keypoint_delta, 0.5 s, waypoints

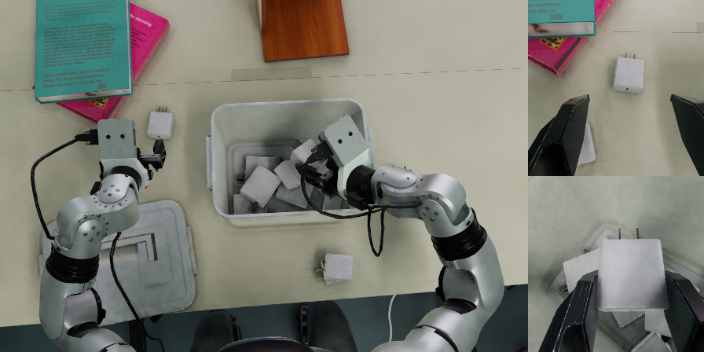R 72 781 250, -59 63 51, 76 21 62, 39. L -200 805 286, 2 64 77, 100 -6 2, 60. Camera 918, 0 96 28, 100 0 0

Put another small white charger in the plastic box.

R449530514508507500487500488 L487534482452504513449500471
